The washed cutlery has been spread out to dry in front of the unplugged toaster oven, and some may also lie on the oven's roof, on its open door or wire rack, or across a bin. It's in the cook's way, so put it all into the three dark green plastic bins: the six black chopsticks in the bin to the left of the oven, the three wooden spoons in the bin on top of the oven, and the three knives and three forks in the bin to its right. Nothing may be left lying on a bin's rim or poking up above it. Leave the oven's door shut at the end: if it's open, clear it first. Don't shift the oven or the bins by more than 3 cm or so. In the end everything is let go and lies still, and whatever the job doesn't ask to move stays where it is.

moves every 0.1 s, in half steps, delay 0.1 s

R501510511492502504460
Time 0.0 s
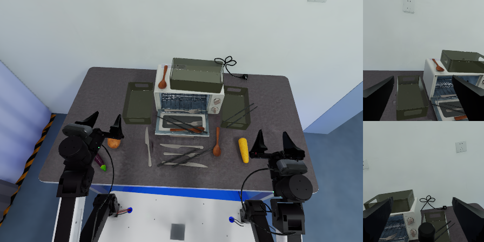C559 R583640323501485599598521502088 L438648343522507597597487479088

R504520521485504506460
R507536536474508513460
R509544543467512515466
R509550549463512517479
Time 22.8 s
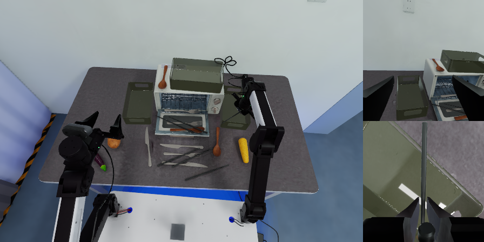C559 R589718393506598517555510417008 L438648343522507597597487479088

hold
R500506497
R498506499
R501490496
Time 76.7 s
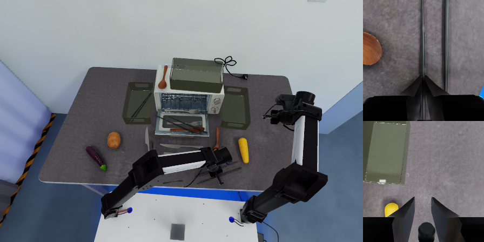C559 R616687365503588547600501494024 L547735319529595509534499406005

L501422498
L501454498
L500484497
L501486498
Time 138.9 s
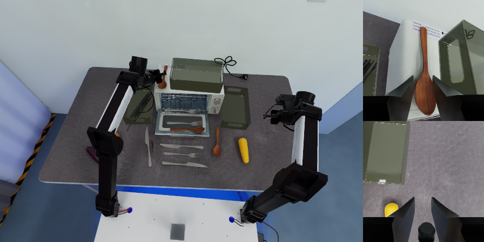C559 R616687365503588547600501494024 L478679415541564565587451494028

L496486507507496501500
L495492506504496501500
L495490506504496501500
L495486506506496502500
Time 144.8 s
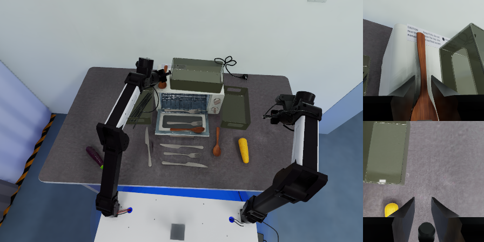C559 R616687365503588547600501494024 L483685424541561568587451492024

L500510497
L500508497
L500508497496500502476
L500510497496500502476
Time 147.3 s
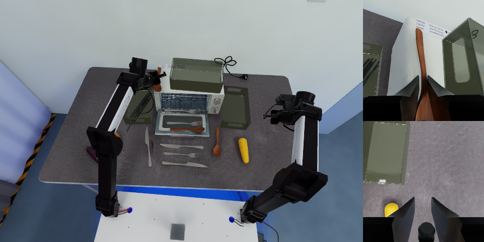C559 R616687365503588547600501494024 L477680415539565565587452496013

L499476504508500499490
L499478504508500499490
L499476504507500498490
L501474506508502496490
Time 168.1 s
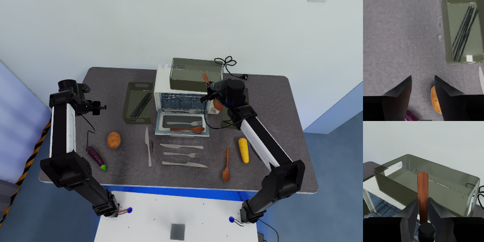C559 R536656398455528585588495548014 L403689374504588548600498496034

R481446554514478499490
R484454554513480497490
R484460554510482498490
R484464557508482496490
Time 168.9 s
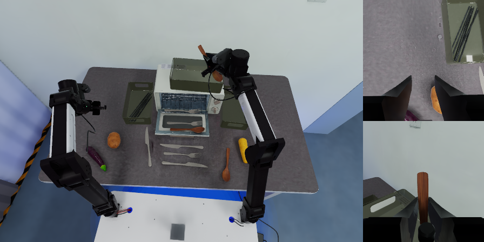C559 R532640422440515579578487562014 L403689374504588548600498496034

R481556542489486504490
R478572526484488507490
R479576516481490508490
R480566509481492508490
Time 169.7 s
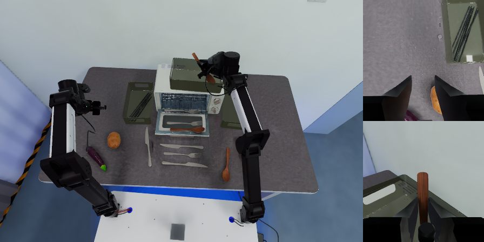C559 R527660430434526570573503568014 L403689374504588548600498496034

R488528498490494502490
R488530498489494504490
R488528498490496502490
R488526498492496504490
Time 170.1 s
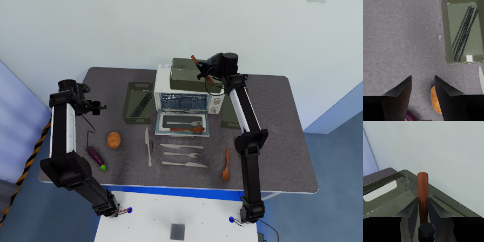C559 R526664430432529568572508569014 L403689374504588548600498496034

R490522500493496502490
R490518500493494502490
R490516500495494503490
R491518498495496503490
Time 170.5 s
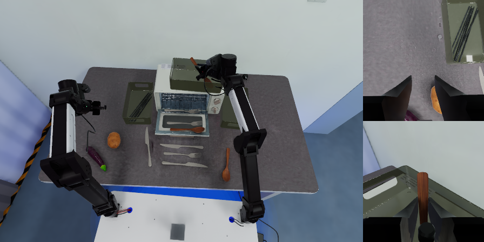C559 R525667430432530567572511569014 L403689374504588548600498496034

R494512498
R494500498
R494494498
R496496499
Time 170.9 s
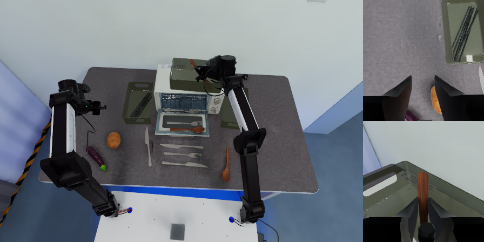C559 R525669430432532566572513569014 L403689374504588548600498496034

R496496499
R496496499
R496500499
R496502499
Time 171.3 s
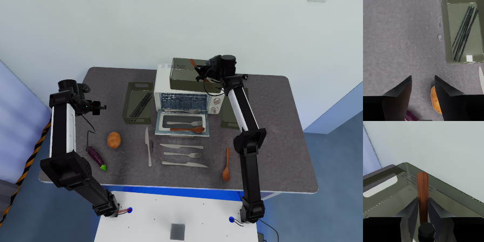C559 R525668430431531566572513569014 L403689374504588548600498496034

R496502499
R496502499
R496502499
R496502499
R496502499
R496502499500496500524
R496502499500496500524
R496506499500496500519
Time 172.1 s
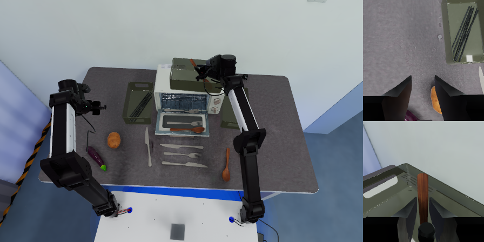C559 R525667430431531566572512569034 L403689374504588548600498496034

R496510499
R496510499
R496504499
R496500499
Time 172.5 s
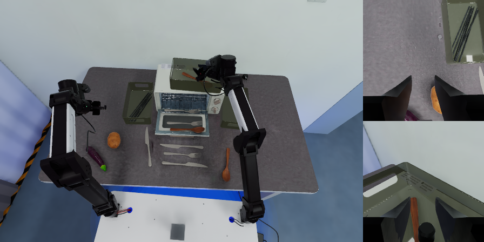C559 R525669430431532566572513569037 L403689374504588548600498496034

R500488490500500500500
R504476483498504499500
R513464465495510496500
R522458448493514496500
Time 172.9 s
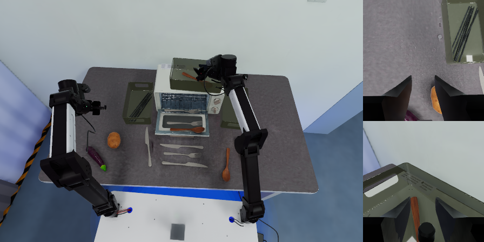C559 R526665426434534567574513566037 L403689374504588548600498496034

R525468438491516495500
R526476436491518495500
R525486435492518494500
R525490435492518494500
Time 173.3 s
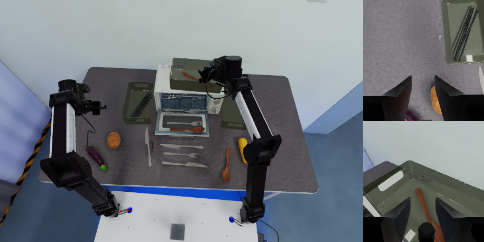C559 R532660413444541572582514556037 L403689374504588548600498496034

R525496435492518494500
R526502433491518495500
R528512435491518495500
R529520436491518495500
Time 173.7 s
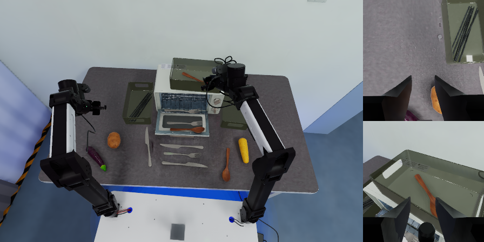C559 R537660401453547575588513546037 L403689374504588548600498496034

R528528440491518495500
R527532445493518496500
R526536449493516496500
R528536450493516496500
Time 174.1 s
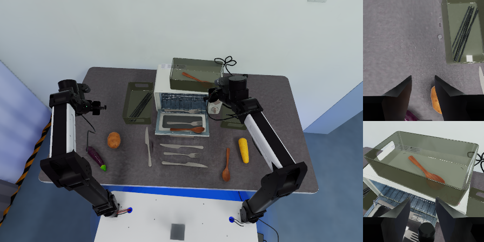C559 R542666389464554576593512535037 L403689374504588548600498496034

R526540452493516496500
R525542453494518498500
R524544455494518498500
R525544456494516498500
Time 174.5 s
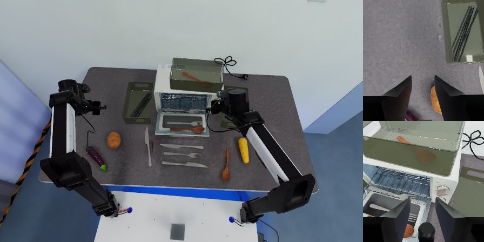C559 R548676377476560576597510522037 L403689374504588548600498496034

R527544457494516498500
R527544457494516498500
R525544456494516498500
R525544456493516499500
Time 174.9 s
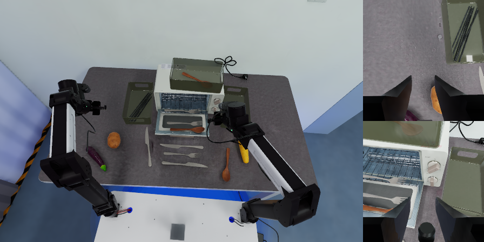C559 R554686367486565575599508511037 L403689374504588548600498496034

R525546456491516498500
R525546456493518496500
R525550456493518496500
R527550457493516496500
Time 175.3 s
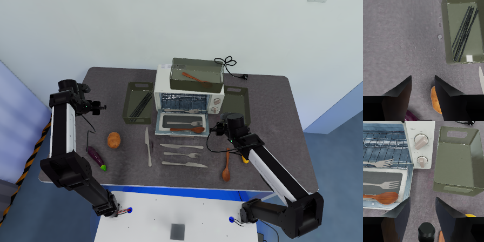C559 R559696358496570571600506500037 L403689374504588548600498496034

R527548457494516498500
R526548459494516498500
R524550461494516498500
R524550461494516498500
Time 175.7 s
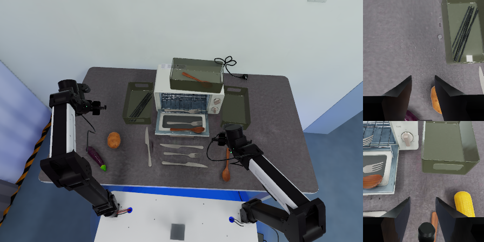C559 R564706349505574567599502490037 L403689374504588548600498496034

R515528476497512500500
R512524482497510500500
R514528480497510500500
R515534476496510499500
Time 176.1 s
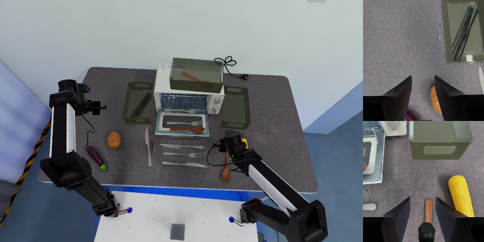C559 R568713343510577563599501483037 L403689374504588548600498496034

R507516488500506500500
R505512494502504501500
R504514495503504500500
R505518494500504500500
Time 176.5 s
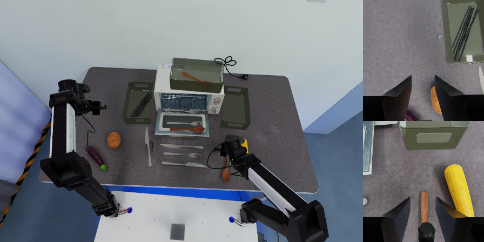C559 R569717341512577562598500480037 L403689374504588548600498496034

R503514497
R503510497500504500500
R503510497
R504510498
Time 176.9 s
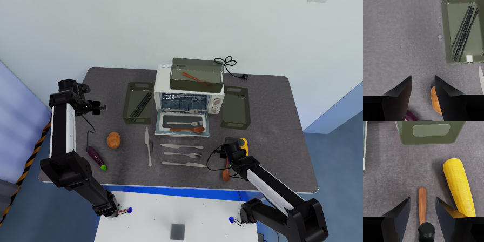C559 R570720339514578561598500478037 L403689374504588548600498496034

R503512497500502500500
R503506500
hold
R500496503
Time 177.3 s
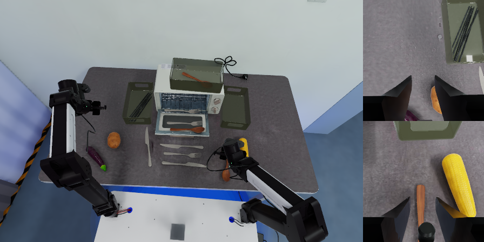C559 R570722339515578560597499477037 L403689374504588548600498496034

R500496503
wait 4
R496520502
R493538502502498501500
R494544501500496500500
R495534503
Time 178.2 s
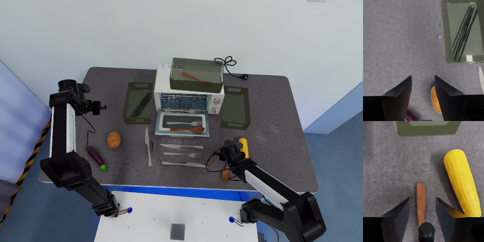C559 R570727338515578560597499477037 L403689374504588548600498496034

R495526503
R496524502
R497520500
R496518499
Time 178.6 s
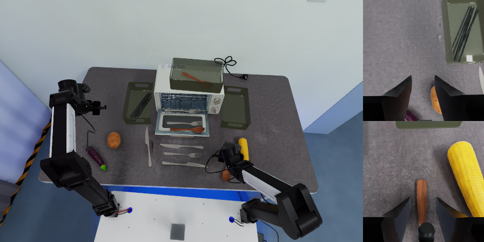C559 R570732339515578561597499477037 L403689374504588548600498496034

R496516499
R496516499
R496516499
R496512499
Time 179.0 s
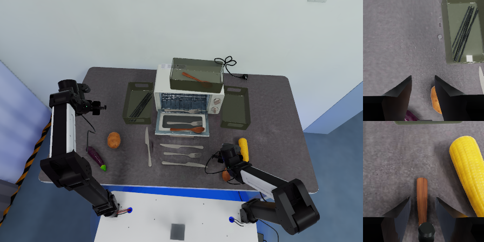C559 R570734339515578561597499477037 L403689374504588548600498496034

R496506499
R497504497
R497504497
R497504497
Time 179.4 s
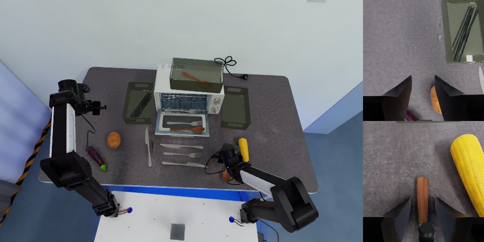C559 R570735339515578561597499477037 L403689374504588548600498496034

R497504497
R497504497
R497504497
R497504497
R497502497
R498502496
R498504496
R498504496
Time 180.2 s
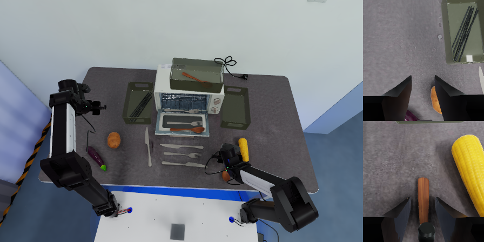C559 R570735339514578561598500478037 L403689374504588548600498496034

R500502497
R500502497500498500463
R500502497500498500463
R501504496498500499477
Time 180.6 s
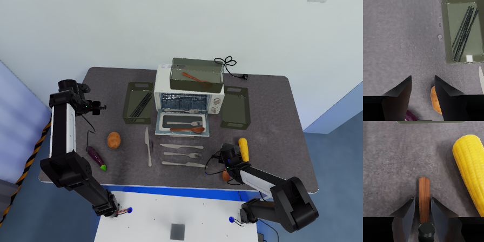C559 R569735339513577562598500479015 L403689374504588548600498496034

R501504496498500499486
R503502497498500499486
R503502497498500499486
R501488496
R501472496
R500436497
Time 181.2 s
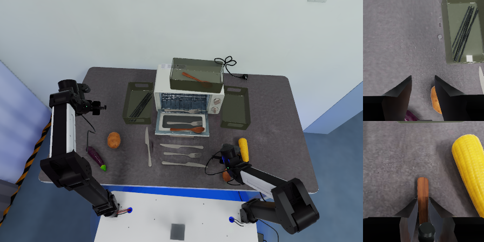C559 R569733339514578561598500479015 L403689374504588548600498496034

R501410498
R503440497
R504484493
R504504493
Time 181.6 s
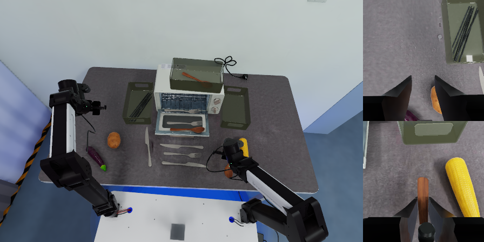C559 R569722339513578562598500479015 L403689374504588548600498496034

hold
hold
hold
R496482507503500500490
R493470515503498500490
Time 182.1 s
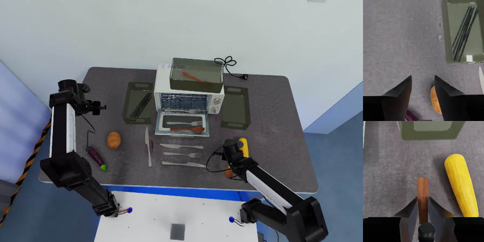C559 R569722339513578561598499480015 L403689374504588548600498496034

R485444531508492499490
R477428541514486499490
R470422546517480498490
R466424547518476500490
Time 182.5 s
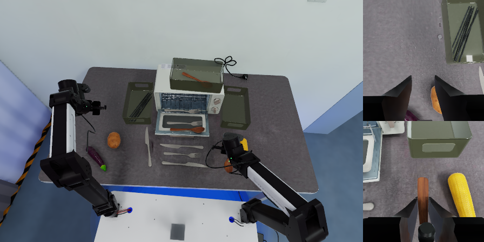C559 R565709346509573568599501486015 L403689374504588548600498496034

R464424548520476498490
R464422551523476498490
R463422552523474498490
R464424553523474498490
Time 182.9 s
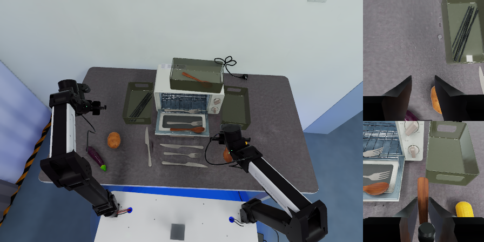C559 R560697354501565576600501499015 L403689374504588548600498496034

R464426553523474498490
R464426553524474499490
R464426553524474499490
R466428555524474499490
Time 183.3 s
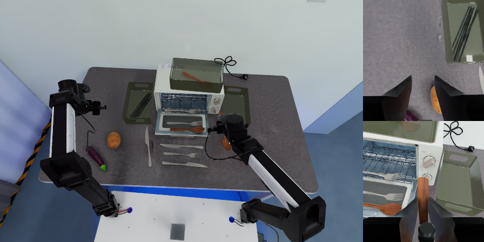C559 R554684364489554583599499514015 L403689374504588548600498496034

R469430554523476498490
R469432554521476499490
R469434554521478499490
R469436554521478499490
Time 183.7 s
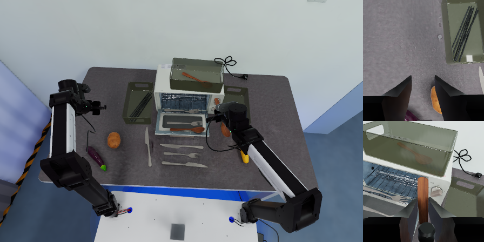C559 R548671376476542588596496528015 L403689374504588548600498496034

R471440554520478498490
R471442554518478497490
R474446554517480498490
R474448554517482498490
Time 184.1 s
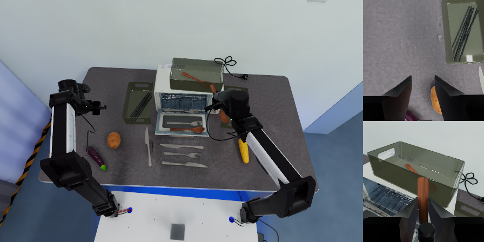C559 R543661387466533588592491539015 L403689374504588548600498496034

R476450555515482497490
R474450557514482496490
R476456558511484496490
R479462558511484496490
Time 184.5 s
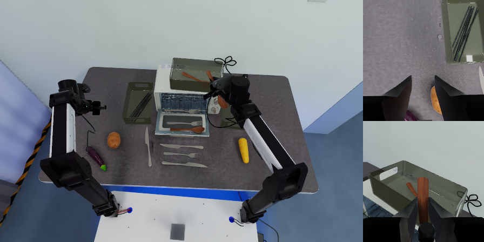C559 R539652397459526587588486545015 L403689374504588548600498496034

R479468560508486496490
R479470560507486495490
R478474562505486494490
R479478563505486494490
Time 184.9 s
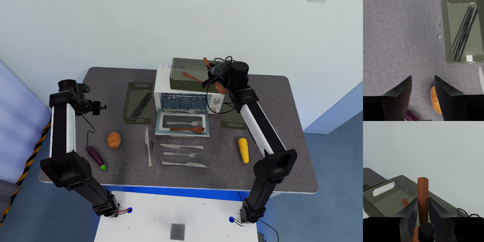C559 R535643411452521585583481552015 L403689374504588548600498496034

R481488567504488495490
R481498567501488496490
R482524560497490497490
R483550553492492501490
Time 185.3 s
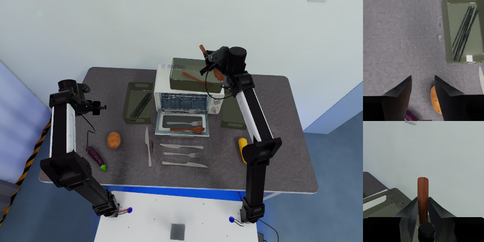C559 R532640422448519583580477555015 L403689374504588548600498496034

R487572538485494503490
R491582526479496506490
R497576516478496508490
R500566510479496506490
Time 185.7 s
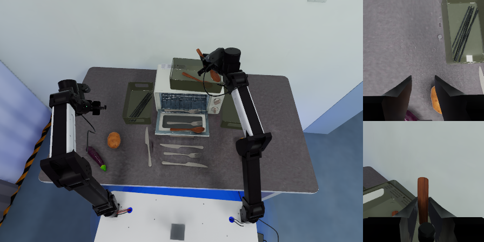C559 R530653429445526580579485559015 L403689374504588548600498496034

R499556507481496505490
R499538504486496504490
R499534502489496504490
R500530503489498504490
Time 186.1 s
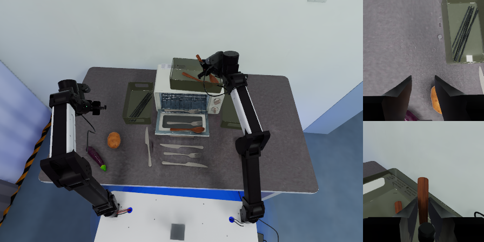C559 R531660430444532577579491561015 L403689374504588548600498496034

R500530503489498504490
R500528503490498502490
R500528503490496502490
R500528503490496502490
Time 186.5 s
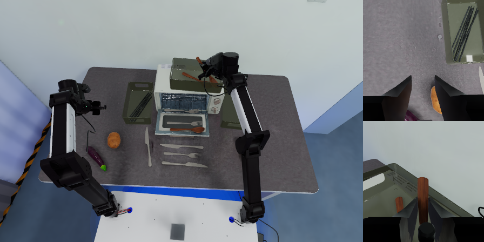C559 R531664430443535575579495562015 L403689374504588548600498496034

R499528502490498502490
R499526502493498502490
R499520502496498502490
R499512502
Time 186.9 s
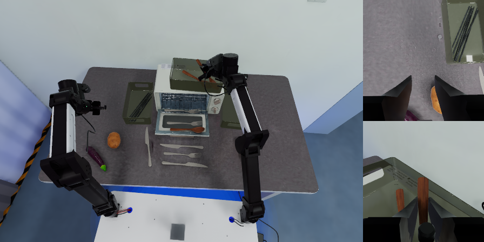C559 R532668430443539573578498562015 L403689374504588548600498496034

hold
R497496500
R497498500
hold
